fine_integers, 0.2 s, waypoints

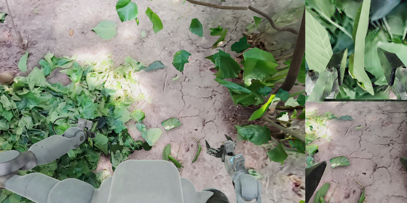R 305 -321 397, 79 23 -57, 28 -96 0, 101. L 381 359 95, 29 -6 -96, -19 -98 0, 43. Camera 40 -5 1561, 36 0 -93, 2 -100 1
30462,-32114,39736,-26486,-3801,-13867,10140,38103,35858,9503,30631,-2919,4633,4343

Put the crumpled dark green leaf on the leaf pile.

30462,-32114,39736,-26486,-3801,-13867,10140,38000,33842,12777,30641,-2865,4719,4412
